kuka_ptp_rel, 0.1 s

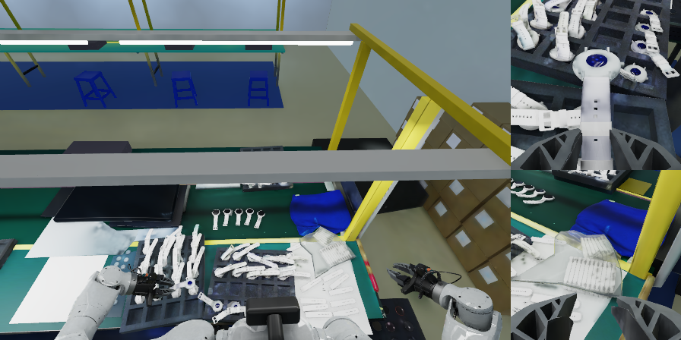R joints -146 -46 170 -101 33 26 78, 257 -511 273, 72 39 -57, 49 -87 3, 32. L joints 47 11 -15 -88 -54 -23 -72, 259 381 134, 11 -74 -66, -98 -20 7, 19. Camera -82 51 1178, 71 -3 -71, -3 -100 1

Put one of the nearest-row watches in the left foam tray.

R: GRIP(31.7)
L: PTP_REL {A1 2.13, A2 2.37, A3 -1.90, A4 1.01, A5 1.08, A6 -1.72, A7 -1.89}
L: GRIP(0.0)
